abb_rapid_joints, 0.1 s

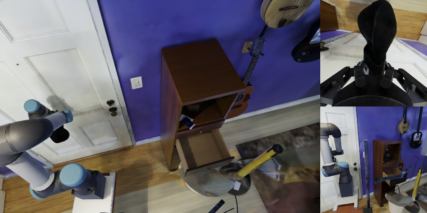R joints -162 -80 132 -157 -89 -183, -277 409 68, -9 24 -97, -93 -36 0, 55. Camera 446 -258 1325, 1 51 -86, 100 -1 0
MoveAbsJ [-162.2,-80.0,132.1,-157.0,-89.1,-182.8], vmax, fine, tool0;
g_MoveTo 55.4;

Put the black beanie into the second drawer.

MoveAbsJ [-162.5,-80.1,132.1,-156.9,-89.0,-183.0], vmax, fine, tool0;
g_MoveTo 16.1;
